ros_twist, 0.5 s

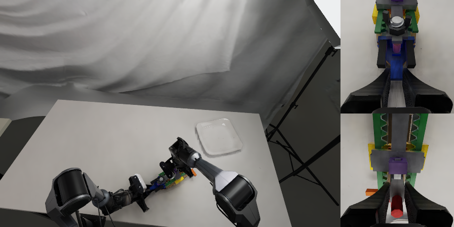R 290 -79 91, 12 -9 -99, 77 63 3, 21. L 188 56 29, 48 -64 -60, -80 -60 0, 18. Camera -70 -37 919, 64 3 -77, 9 -100 3

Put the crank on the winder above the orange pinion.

right_twist: {linear: {x: -0.009, y: 0.011, z: 0.000}, angular: {x: 0.00, y: 0.00, z: 0.00}}
right_gripper: {position: 0.009}
left_twist: {linear: {x: 0.000, y: 0.000, z: -0.001}, angular: {x: 0.00, y: 0.00, z: 0.00}}
left_gripper: {position: 0.004}
